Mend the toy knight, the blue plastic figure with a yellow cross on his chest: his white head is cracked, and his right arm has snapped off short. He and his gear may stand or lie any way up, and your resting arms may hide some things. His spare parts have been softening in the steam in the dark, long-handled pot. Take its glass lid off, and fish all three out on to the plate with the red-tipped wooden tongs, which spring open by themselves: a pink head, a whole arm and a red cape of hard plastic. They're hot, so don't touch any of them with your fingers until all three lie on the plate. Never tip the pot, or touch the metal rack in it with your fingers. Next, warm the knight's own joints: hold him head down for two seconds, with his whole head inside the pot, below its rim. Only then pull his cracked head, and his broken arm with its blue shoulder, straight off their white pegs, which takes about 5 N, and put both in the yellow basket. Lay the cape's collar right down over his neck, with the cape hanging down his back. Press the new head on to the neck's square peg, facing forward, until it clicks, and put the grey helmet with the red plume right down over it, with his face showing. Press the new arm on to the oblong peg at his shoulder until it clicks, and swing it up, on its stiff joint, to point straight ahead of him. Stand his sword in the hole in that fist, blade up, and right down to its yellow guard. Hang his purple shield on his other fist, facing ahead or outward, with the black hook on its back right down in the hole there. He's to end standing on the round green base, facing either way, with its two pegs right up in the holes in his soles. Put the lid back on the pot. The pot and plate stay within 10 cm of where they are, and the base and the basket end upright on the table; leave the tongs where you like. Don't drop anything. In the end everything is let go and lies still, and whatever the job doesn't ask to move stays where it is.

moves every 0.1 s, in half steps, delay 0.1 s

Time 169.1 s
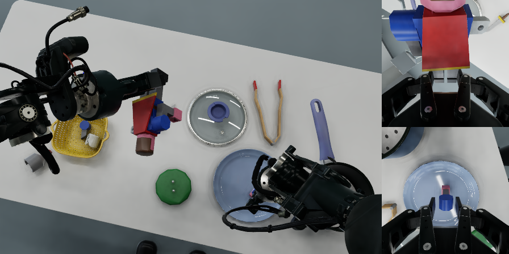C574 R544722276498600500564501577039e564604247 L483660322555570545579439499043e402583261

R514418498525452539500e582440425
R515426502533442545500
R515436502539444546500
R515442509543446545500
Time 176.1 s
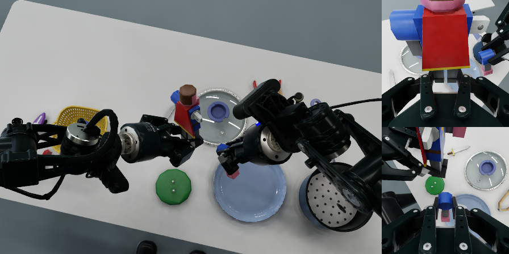C574 R516678294459590512430477432026e580606239 L502690302569567526438537569043e402619274

R453434548506500507490 L517524479471474483490
R454476539505500503490 L507510488490494494490e494534493
R474500517e468486513 L506498498e495522495
R489500505e484484502 L503500497
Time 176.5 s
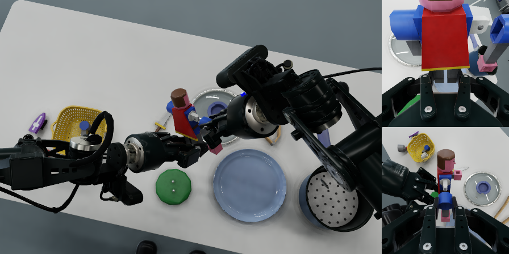C574 R507667303455588516430477432026e572601243 L505694299571565527432554550043e401626273

hold
hold
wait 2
R497498503499502502490
R496498507497506505490
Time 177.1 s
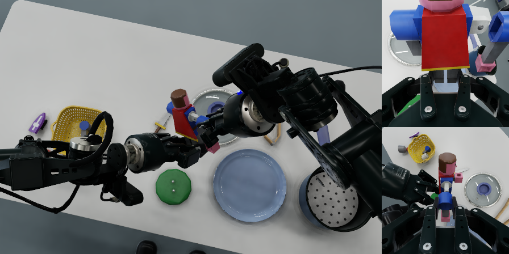C574 R507667304456588516430478432026e570599243 L505694299572565526433554550043e401628273

R492504508497504503490
R488512509e475488507
R484514508e470484506
R488510509
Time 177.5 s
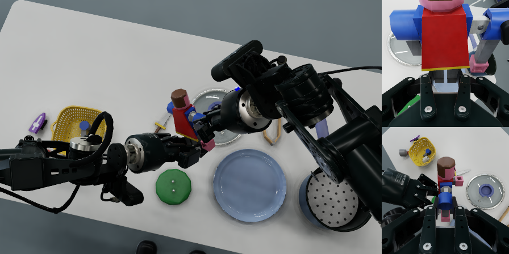C574 R505668305454587516429475434026e567599244 L505694299572565526433554550043e401628273

R487508507
R489508505
R489508505
R487508507e480492503
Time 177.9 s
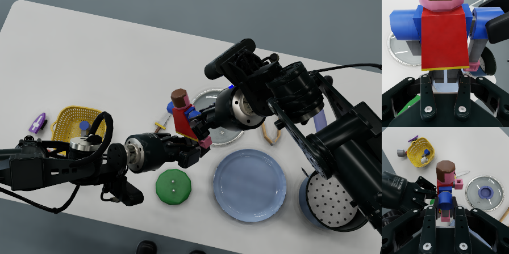C574 R503669307455588516429476434026e564598246 L505694299572565527433554550043e401628273

R487508506e478490504
R490504503
R494502500 L504498499
R495502497 L504498499
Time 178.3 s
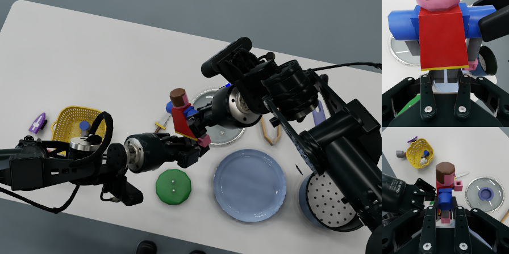C574 R502670308455588516429476434026e561597246 L505694299571565527432554550043e401628273

R495502497 L503496497
R495502497 L503498497
R495502497 L503498497
R495502497 L501498498
R495502497 L501498498
R495502497
R495502497
R495502497
R495502497
R495502497
R495502497
R495502497
R498498494507494496490
R502496493514486492490
R500498494523478486490
R499500496526476483490
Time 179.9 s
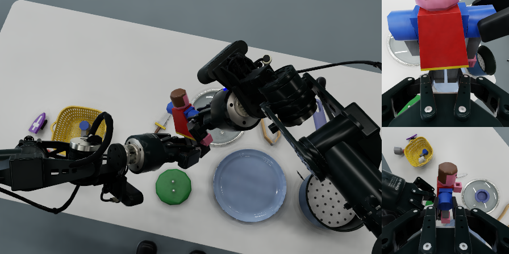C574 R502670308458588520433485428026e562595245 L505694298572564526433555550043e401628273

R499500496528474480490
R499500496528474480490
R501502496530474480490
R501502496530474480490
